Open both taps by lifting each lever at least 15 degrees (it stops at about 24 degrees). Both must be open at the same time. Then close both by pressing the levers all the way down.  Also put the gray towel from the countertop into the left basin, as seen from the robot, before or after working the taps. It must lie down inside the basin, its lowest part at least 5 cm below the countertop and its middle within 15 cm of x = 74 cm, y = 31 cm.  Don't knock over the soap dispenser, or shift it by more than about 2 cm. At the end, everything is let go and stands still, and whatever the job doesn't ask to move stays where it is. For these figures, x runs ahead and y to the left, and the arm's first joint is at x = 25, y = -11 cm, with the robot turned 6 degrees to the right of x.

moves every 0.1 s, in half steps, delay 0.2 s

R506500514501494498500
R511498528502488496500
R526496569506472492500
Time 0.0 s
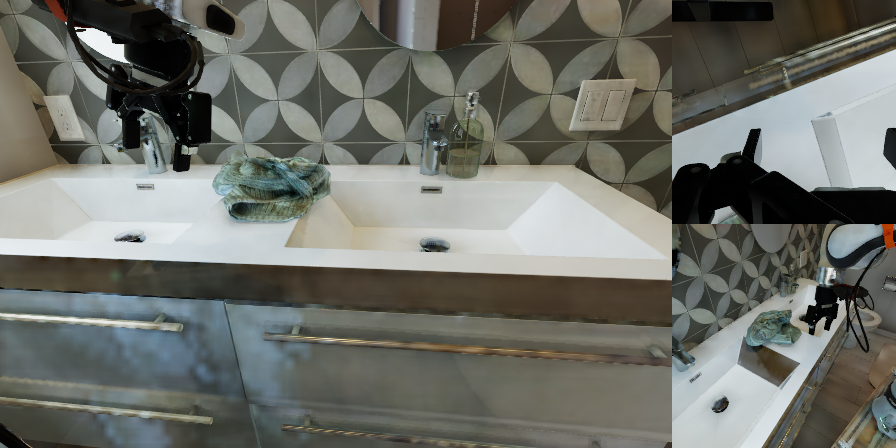C526 R438529359470595495412475541084e425431252

R542492608510460485500
R554492643510446480500
R561494664509438478500
R564496677509434478500
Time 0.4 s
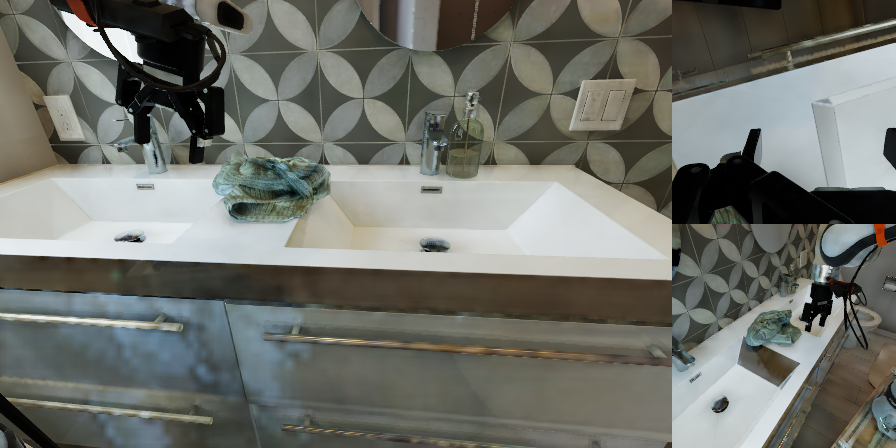C526 R441527366475597496407477530084e427429258

R565498684509434478500
R566498682509434478500
R565496680509434478500
R557494660508442479500
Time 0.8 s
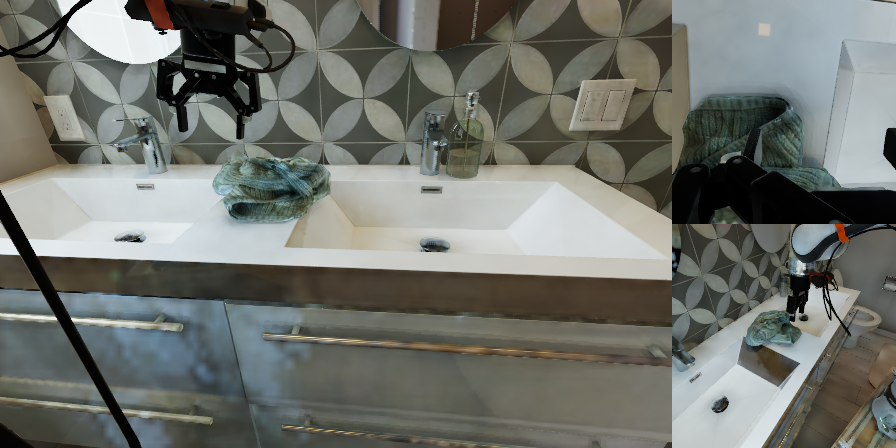C526 R450526388487599497401487499084e432427278

R551492641509448482500
R538492608506462487500
R528492579505472489500
R517492551504482493500
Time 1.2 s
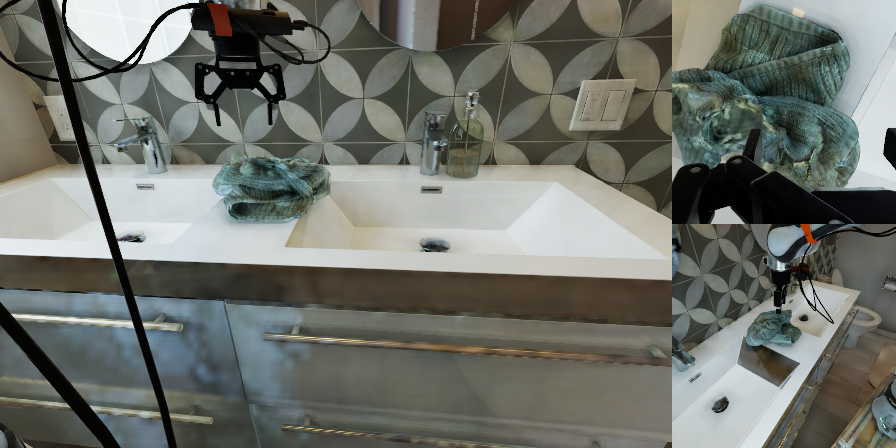C526 R458526409496600499404496472084e436429295

R511492532501488494500
R506490519502492496500
R505490513500494496500
R504492511500494496500
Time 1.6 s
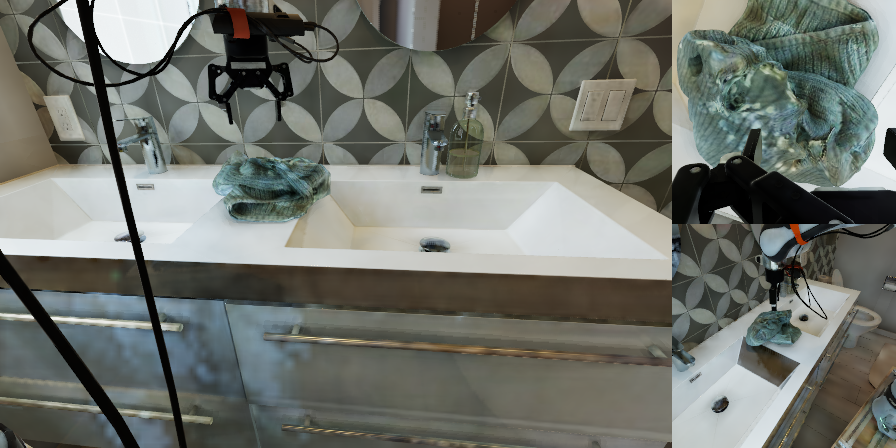C526 R460526415498600500407498464084e437431301

R503492508500496496500
R503494508
R503494508
R503494508
R503494508
R503494508
R503494508
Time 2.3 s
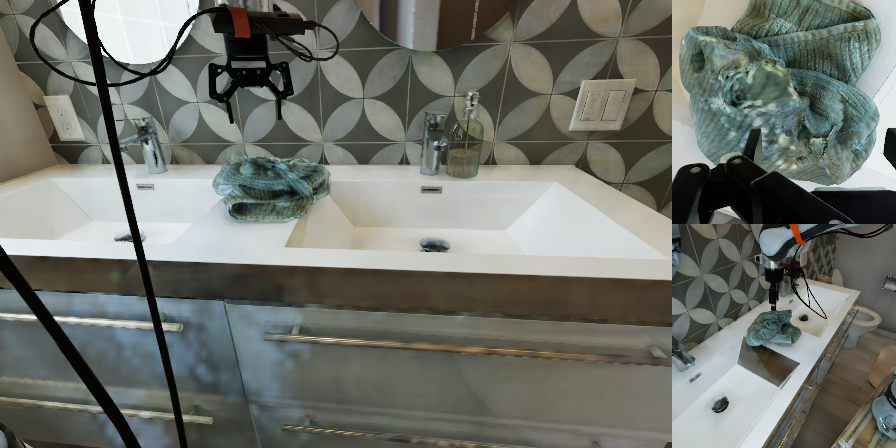C526 R460526416499600500407499464084e437431302

R502496505
hold
hold
hold
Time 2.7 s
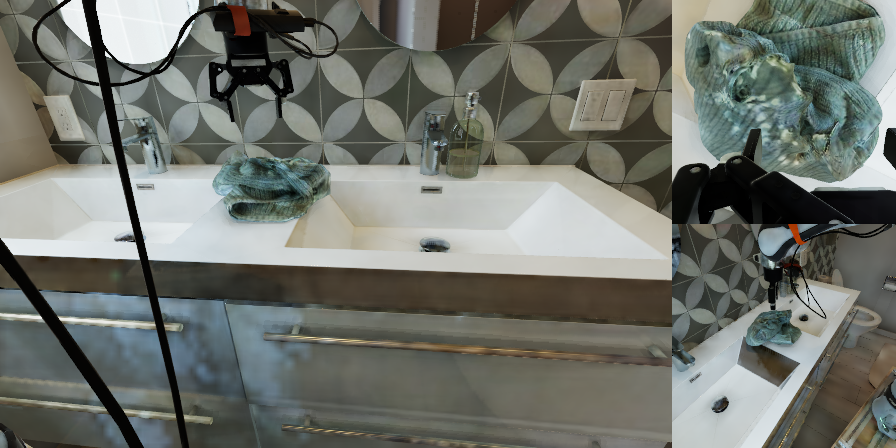C526 R461525417500600501407500462084e437431302

hold
R503514499
R505530498
R511564501500502500500
R517592502
R519598503502504501500
R518592500
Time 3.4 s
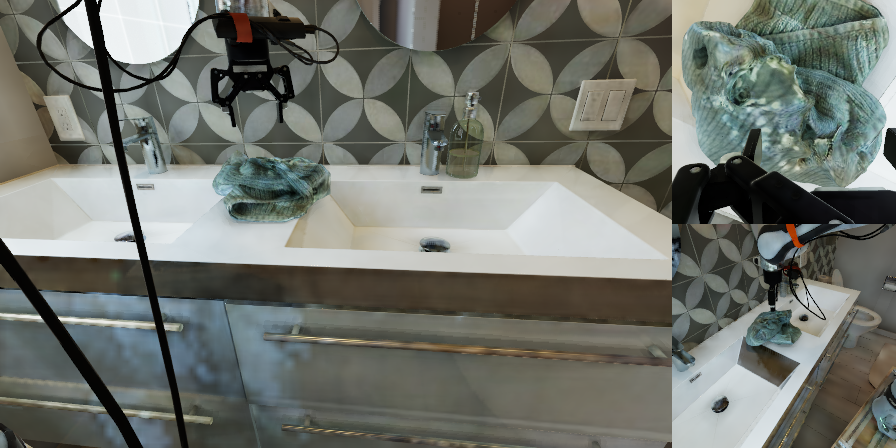C526 R461529417500600499407500462084e438432304

R516572499
R513556497
R509548495
R508544493
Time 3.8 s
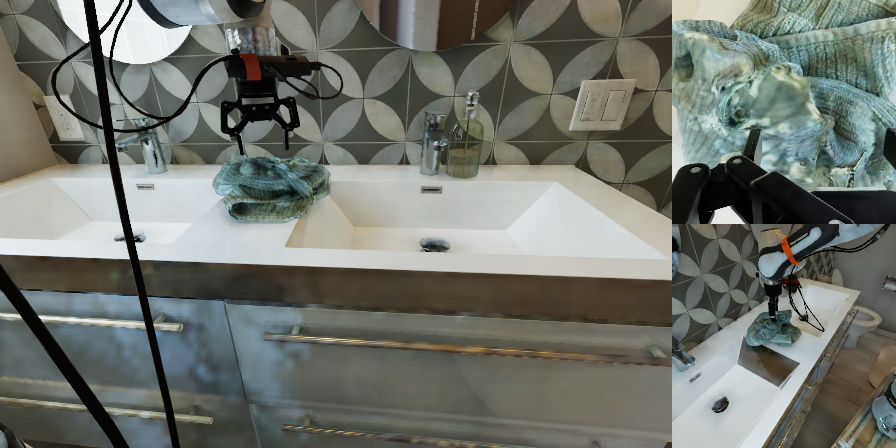C526 R462543418500600498407499463084e439434309

R508546488
R505548485
R504558479
R503568475
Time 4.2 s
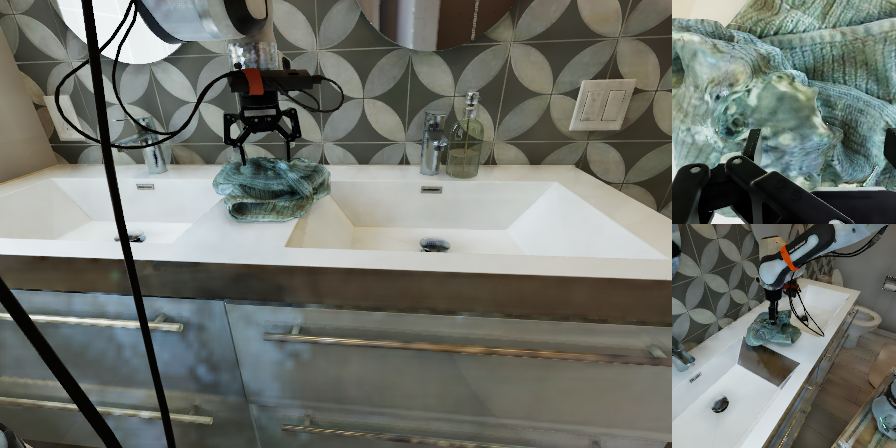C526 R462547418500600499407500463084e440435311

R501572471
R501578467
R499574466497502501460
R499568466496502503460
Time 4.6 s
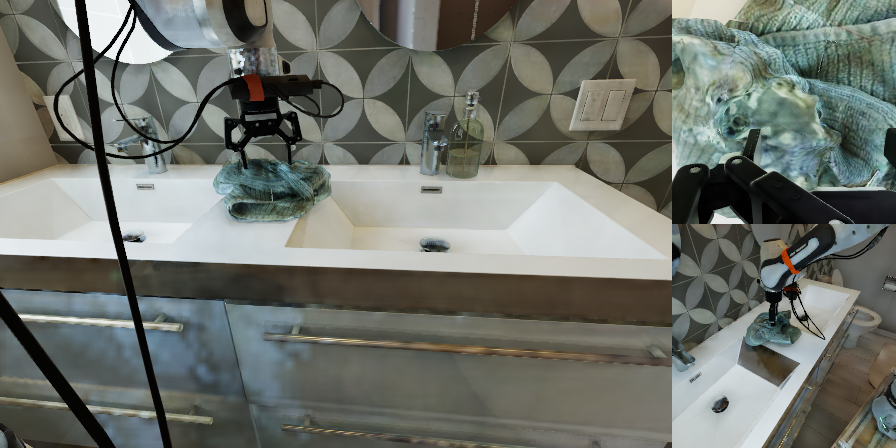C526 R463549419501600502407501463085e440435311

R498566463495504502460
R493572456493504505460
R494576453491504505460
R494582453491504505460
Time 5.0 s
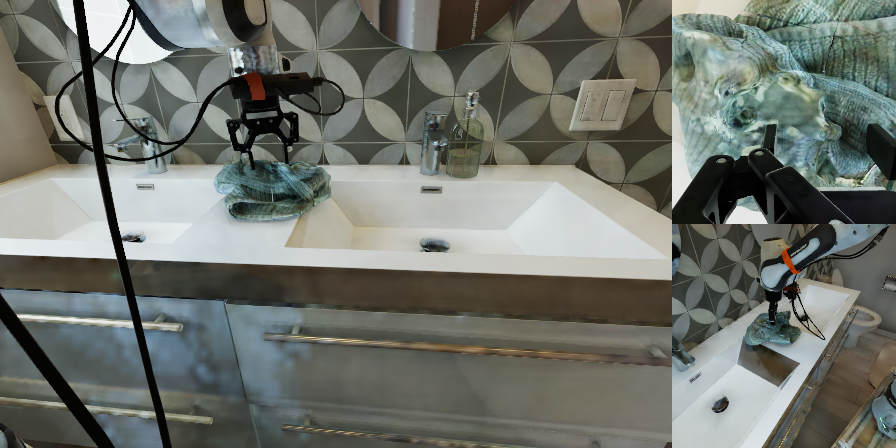C526 R463548421502600504407504463059e439435310

R496588454488504505460
R499592453488506505464
R501596453488506505473
R500596451488506505482e509512522
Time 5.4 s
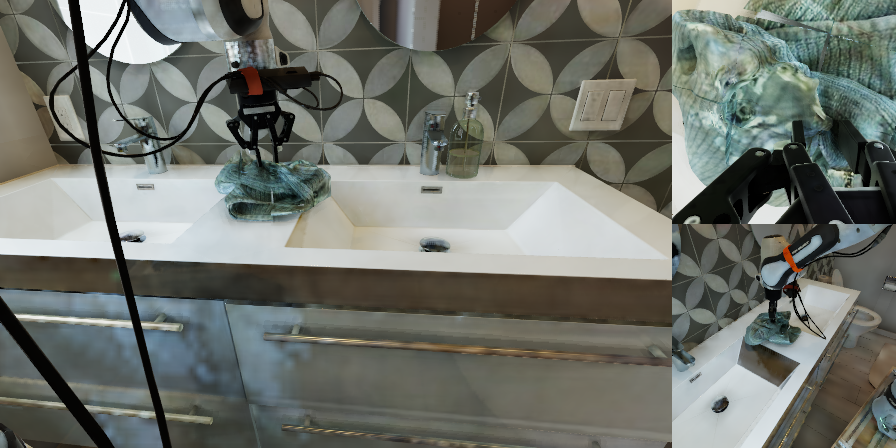C526 R463546421502600506408504462023e439434309

R501598449487506505486
R500596446486506506487e508510520
R500594446486506506487
R499592448488506505490
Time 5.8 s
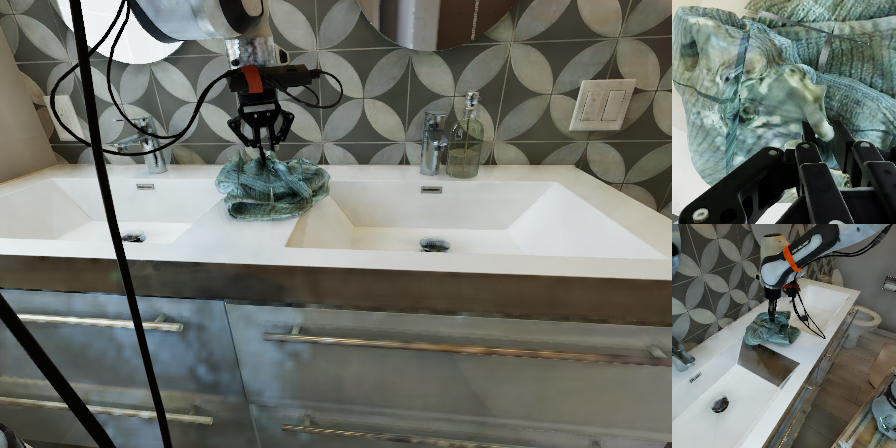C526 R463545421502600506408505462014e439434309

R499592448488506505490
R499592448488506505490
R499592448488506505490
R499592448488506505490
R499592448488506505490
R499592448488506505490
R499592448488506505490
R499592448488506505490
R499592448488506505490
R501592449488506505490
R501592449488506505490
R500578455488506505490
R499564462488506505490
R499542470488506505490
R499520479488506505490
R499500488488506505490
R499478497488506505490
R500444500491506505490
R499412502494506504490
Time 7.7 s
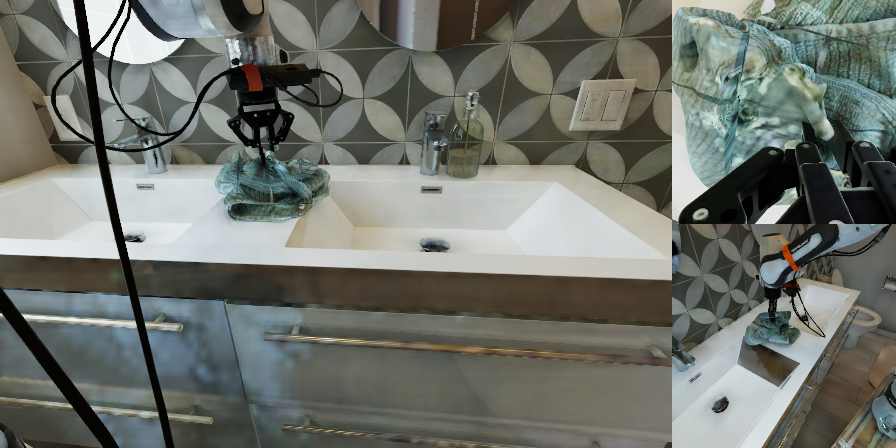C526 R463544421502600503408503462014e439434309

R491382500498506504490
R482362496498506504490
R454358489503512504490
R427362484505518503490
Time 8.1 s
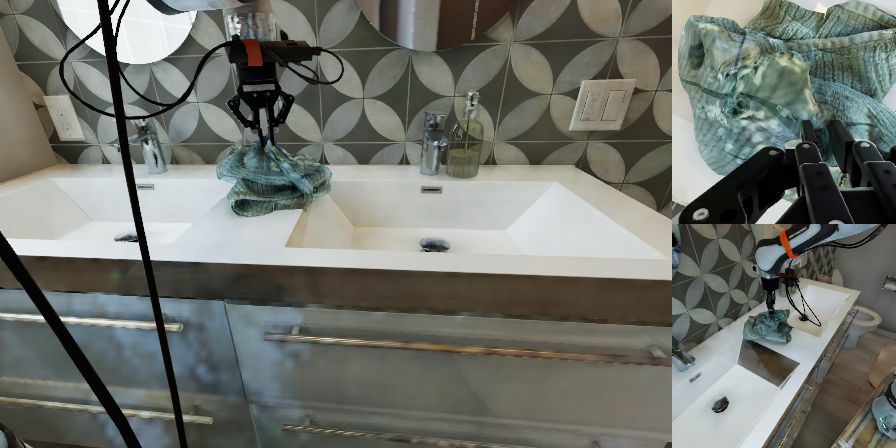C526 R463534422501600500408501462014e439434309

R406386482509524504490
R396406480511528505490
R415436478508526506490
R436458477505522507490
